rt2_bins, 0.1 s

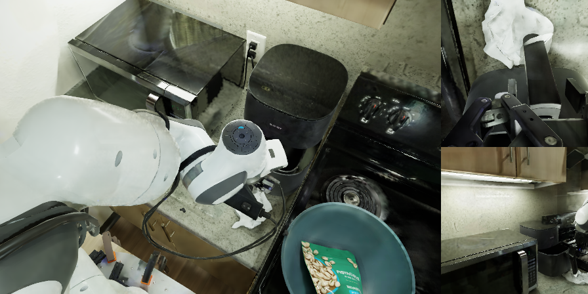R 432 -136 140, 26 -1 -96, 5 100 0, 59. Camera 62 -237 900, 48 25 -84, 46 -89 0

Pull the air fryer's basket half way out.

0 128 128 130 128 128 128 80
